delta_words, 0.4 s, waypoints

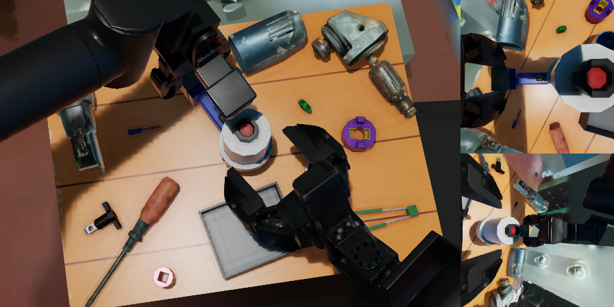R 32 874 183, -52 50 69, 80 0 60, 82. L -57 967 313, 0 100 1, -81 0 -59, 48. Camera 1016, 0 98 19, 100 0 0

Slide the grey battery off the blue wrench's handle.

R right 0 L up 25 near 2 tipaway 0 close 14
